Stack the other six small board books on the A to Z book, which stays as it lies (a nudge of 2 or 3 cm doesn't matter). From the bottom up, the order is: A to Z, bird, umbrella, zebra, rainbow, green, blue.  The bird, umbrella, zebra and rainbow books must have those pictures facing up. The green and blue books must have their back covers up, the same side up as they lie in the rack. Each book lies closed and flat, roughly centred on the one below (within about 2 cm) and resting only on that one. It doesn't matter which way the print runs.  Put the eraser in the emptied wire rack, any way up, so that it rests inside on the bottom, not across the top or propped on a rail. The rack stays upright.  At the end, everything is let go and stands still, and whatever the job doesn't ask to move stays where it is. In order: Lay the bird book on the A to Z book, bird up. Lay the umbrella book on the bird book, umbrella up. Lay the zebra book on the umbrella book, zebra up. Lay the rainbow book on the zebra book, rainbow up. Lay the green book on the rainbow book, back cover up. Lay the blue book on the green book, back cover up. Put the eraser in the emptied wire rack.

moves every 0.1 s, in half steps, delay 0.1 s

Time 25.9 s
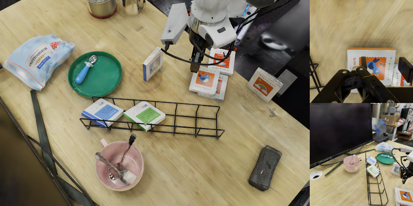C563 R533670372501600502527498596053e575521441

R494500484
R494502486
R498502494
hold
hold
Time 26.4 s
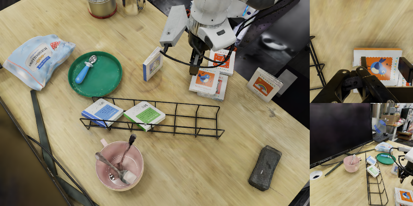C563 R532670370501600501528499596053e573521439

hold
R482526506498500502500
R466550511
R466554511
R480554502
R492554496
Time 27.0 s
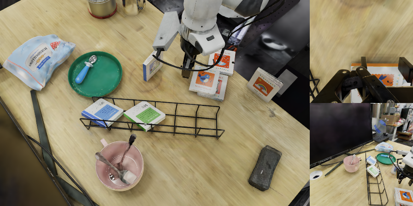C563 R527678372500600500528500596053e565523434

R500548498
R502532496
R520502488
R538496485
R546498483
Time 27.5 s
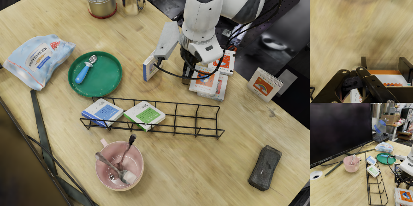C563 R530686370500600500528500596053e559527428

R544498483
R526500489
R508500498
R496500502
hold
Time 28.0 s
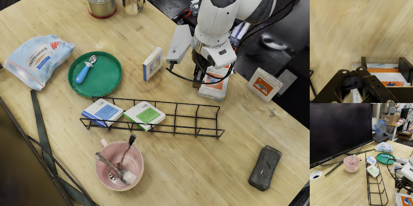C563 R537686367500600500528500596053e562526427

R492472502
R484446504
R490424508508494504493
R506424508514486508493
R518438510520478514500
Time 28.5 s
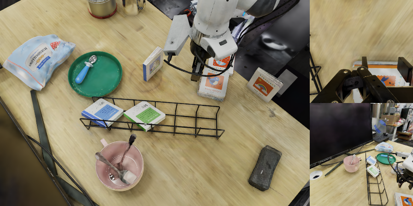C563 R535675368498600503524498597048e569523435

R518448514522474516500
R526464523524474518500
R532468523522474516500
R537476531522472516500
R537482533522472516500
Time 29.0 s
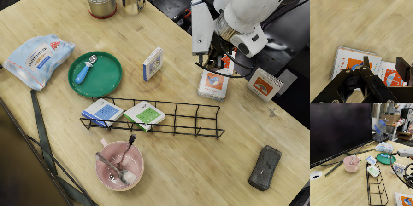C563 R541664373481596520502480598045e581520444

R537492535522472516500
R539496533520472516500
R539500533520472514500
R539502533520470514500
R539508529520470514500
